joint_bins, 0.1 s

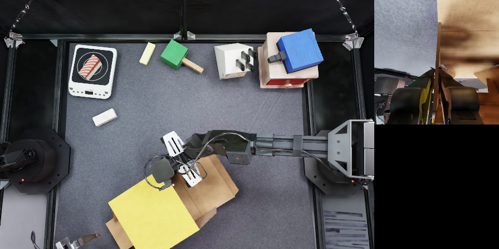R joints -6 17 10 40 31 -67, -23 66 95, -29 57 -77, -86 -51 -5, 3. L joints -71 8 30 52 73 -127, -230 219 105, 38 -66 -64, 86 52 -2, 54. Camera -3 -1 857, 14 0 -99, 0 -100 0

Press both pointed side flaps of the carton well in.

127 129 131 141 127 115 0 129 128 128 128 127 128 255
